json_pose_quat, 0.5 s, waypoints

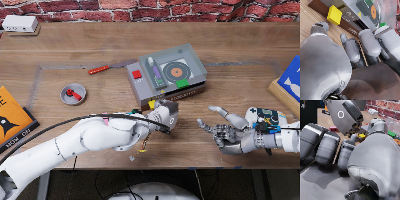R 426 -155 178, 45 84 30, 38 -48 79, 43, tips -63 -138 235, -60 -191 236, -28 -145 134, -8 -148 133, 10 -153 129. L 497 -7 74, 79 30 -53, 35 -94 -1, 34, tips -69 144 219, -68 187 219, -32 146 134, -10 144 129, 6 152 117. Camera 40 13 880, 53 1 -85, 1 -100 0
{"right": {"position": [0.426, -0.155, 0.178], "rotation": [0.044, -0.307, -0.507, -0.804], "gripper": 0.043, "thumb": [-0.063, -0.138, 0.235], "index": [-0.060, -0.191, 0.236], "middle": [-0.028, -0.145, 0.134], "ring": [-0.008, -0.148, 0.133], "little": [0.010, -0.153, 0.129]}, "left": {"position": [0.497, -0.007, 0.074], "rotation": [0.089, -0.862, -0.154, -0.474], "gripper": 0.034, "thumb": [-0.069, 0.144, 0.219], "index": [-0.068, 0.187, 0.219], "middle": [-0.032, 0.146, 0.134], "ring": [-0.010, 0.144, 0.129], "little": [0.006, 0.152, 0.117]}}

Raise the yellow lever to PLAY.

{"right": {"gripper": 0.045, "index": [-0.060, -0.190, 0.236], "middle": [-0.028, -0.144, 0.134], "ring": [-0.008, -0.148, 0.132]}, "left": {"position": [0.535, 0.005, 0.058], "rotation": [0.086, -0.861, -0.157, -0.476], "gripper": 0.050, "thumb": [-0.072, 0.138, 0.220], "index": [-0.071, 0.195, 0.220]}}
